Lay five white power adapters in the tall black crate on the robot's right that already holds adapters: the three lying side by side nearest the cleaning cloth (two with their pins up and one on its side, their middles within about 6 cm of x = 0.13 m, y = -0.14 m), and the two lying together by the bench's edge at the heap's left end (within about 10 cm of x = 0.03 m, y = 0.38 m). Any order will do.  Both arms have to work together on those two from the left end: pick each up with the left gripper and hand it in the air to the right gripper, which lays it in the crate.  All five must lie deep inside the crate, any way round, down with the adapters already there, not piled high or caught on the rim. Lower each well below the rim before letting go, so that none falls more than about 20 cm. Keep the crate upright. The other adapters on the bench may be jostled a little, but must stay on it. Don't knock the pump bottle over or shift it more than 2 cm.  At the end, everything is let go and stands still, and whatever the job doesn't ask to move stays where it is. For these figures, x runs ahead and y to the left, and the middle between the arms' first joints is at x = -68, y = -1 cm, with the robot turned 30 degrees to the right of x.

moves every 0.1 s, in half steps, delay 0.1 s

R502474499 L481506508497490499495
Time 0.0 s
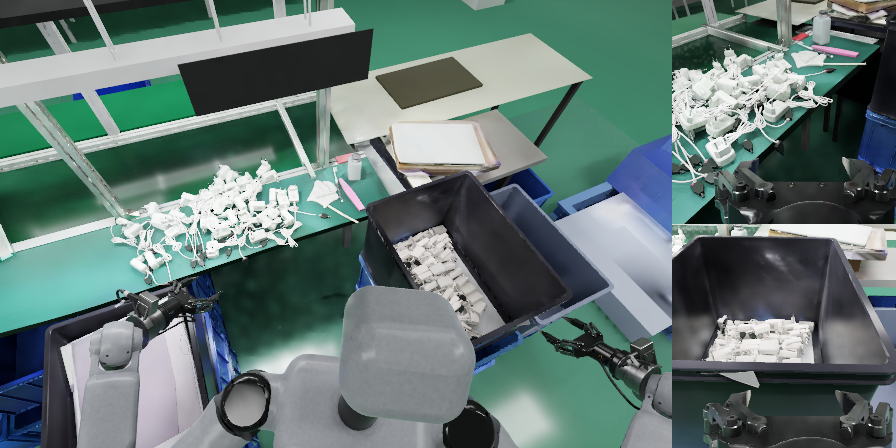C556 R656744338465560572589499545088e628710214 L411741360538556574589502454088e400707216

R501450497 L461510516493480499495
R492414506504496495500 L436516529490466498489e481472512
R482392516508492494500e515448503 L417520539487456498491e473468521
R456406541518480484500e518452509 L409530534483452498486
R442438558524472476500 L411526538486452499491
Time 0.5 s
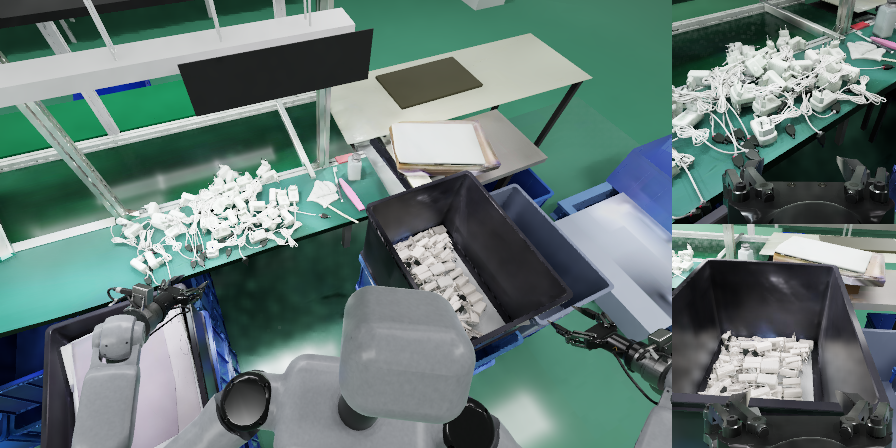C556 R654726341464558573587493548088e630705215 L395745367517562577598497481075e396703220

R427466568526468477500 L410530536484454499486e451418553
R426482573528468476500 L410532536481454499490e449428566
R422496571528468476500e519496528 L408530535481454499486
R422496571528468476500e523492531 L409526537484454499491
R422498571528468476500 L406524540486452499486e455476594
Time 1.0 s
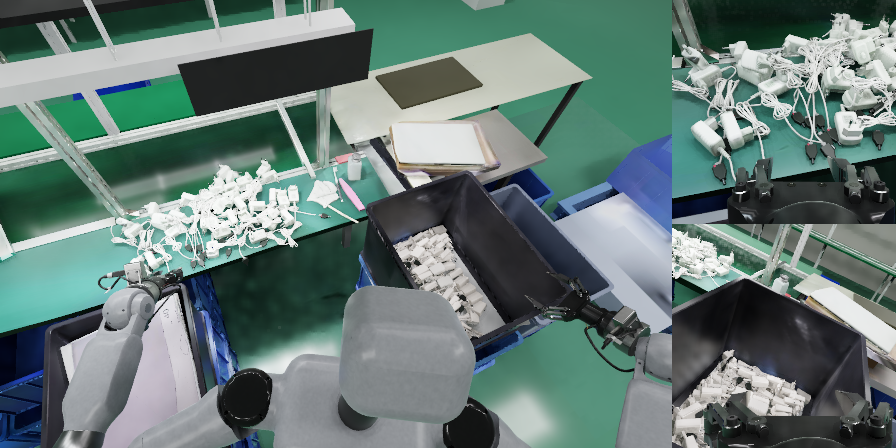C556 R637718359455548576567461564088e635704222 L371751376485572568597496525056e384691235

R425496571528468476500 L410524543486452499490e457474604
R435498557522474482500 L420524533486460499489
R449498545517480484500 L437518526490468498494
R467500531512486489500 L453510518493478499494
R474498523510490493500 L469508514496486500500
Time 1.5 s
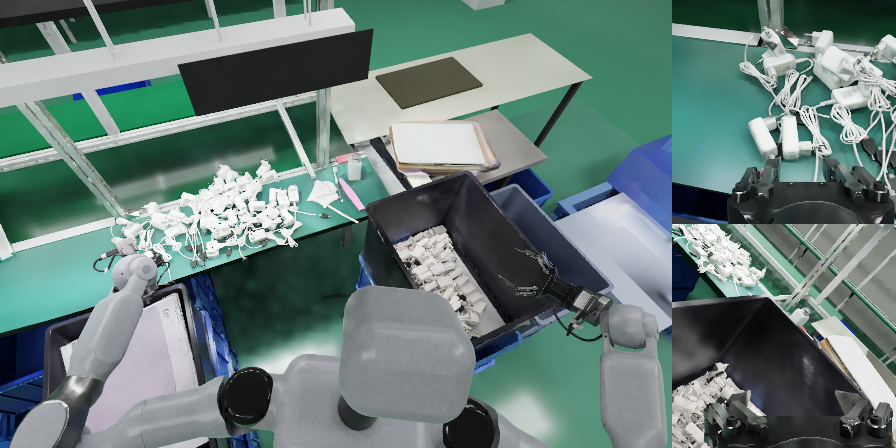C556 R621717374446541574542438566088e641702232 L352757385465579551581499558040e376688256

R489500510504494495500 L483504507498492501500
R495500503 L495502503
L500502500
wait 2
L489520510
L480538522
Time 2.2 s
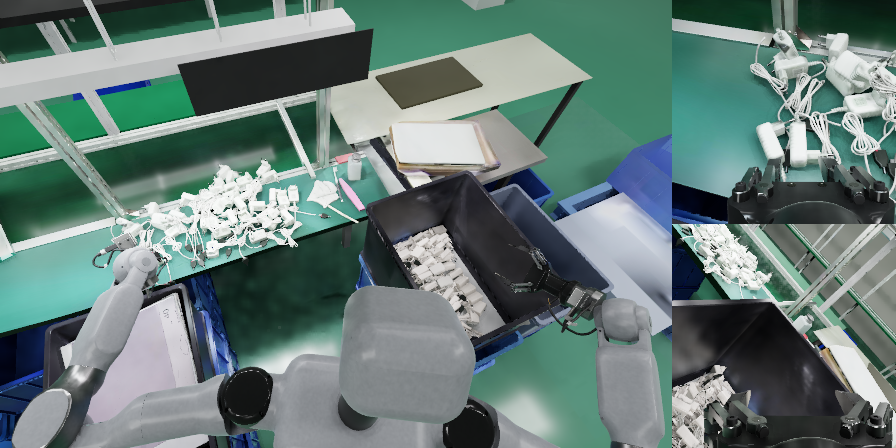C556 R619717376445541573538435566088e642701234 L349757387463579548579500562038e375688261

L475552525
L475552525
L480544522
L484538517
L487530514
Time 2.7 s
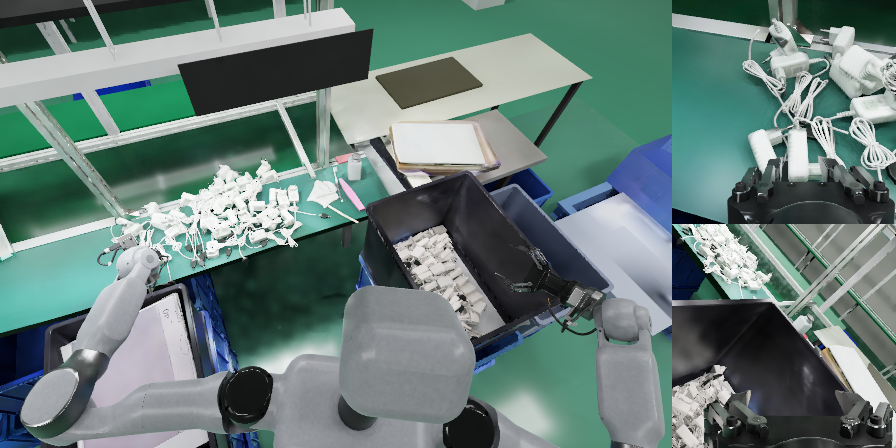C556 R619717376445541573538435566088e642701234 L344768393463579548579499562038e374688268

L488528511
L488524511
L489524510
L491520509
L493520508
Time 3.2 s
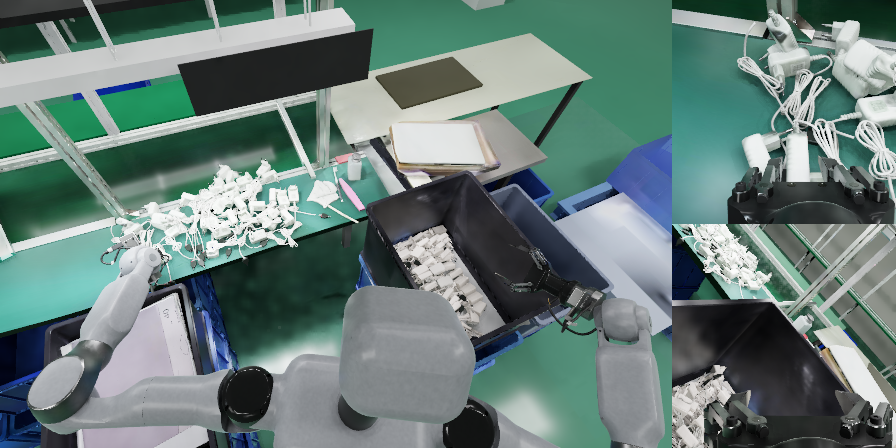C556 R619717376445541573538435566088e642701234 L342773397463579548579499562038e373688273

L494518505
L494516501
L493512495497500499462
L493510490497500499462
L496506493497500499474
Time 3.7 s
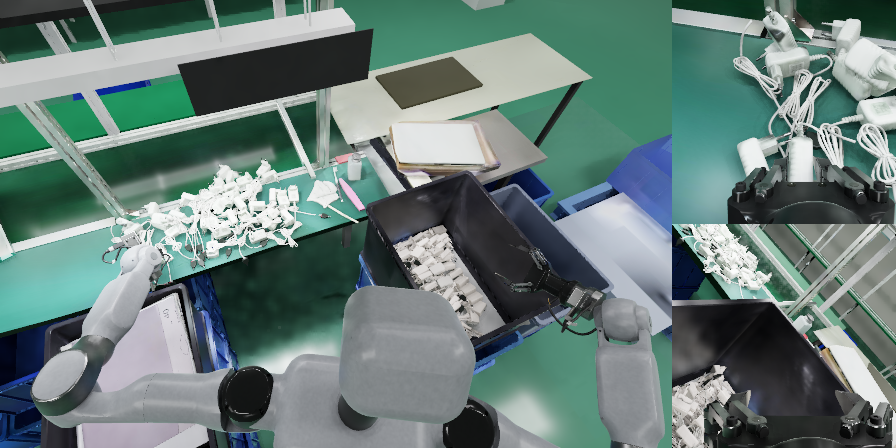C556 R619717376445541573538435566088e642701234 L341775399463579548579499562025e373689276

L497504495498500501476
L497504495500500500476
L497504495500500500476
L497504495
L497504495
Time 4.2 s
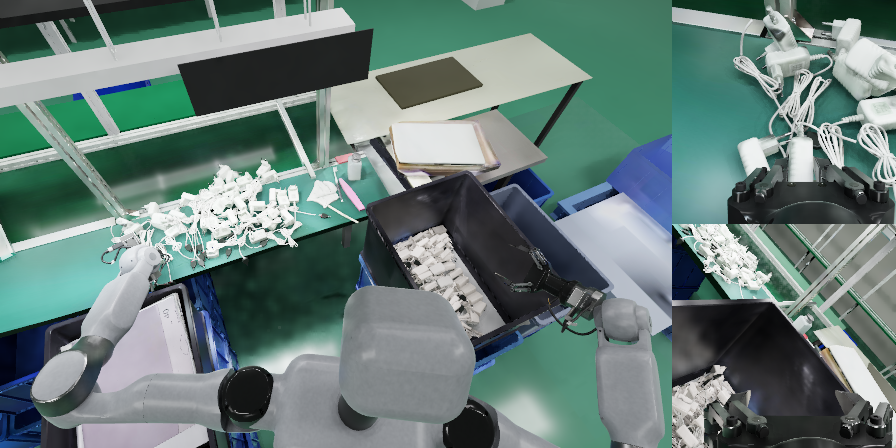C556 R619717376445541573538435566088e642701234 L341775399464579549579499562025e373689275

L499504494
L499504494
L497504495
L498504496
L498504496
L498504496
L498504496
R475500504505496497500 L500478491501504502490
R449500511512490493500 L500452487505506506490
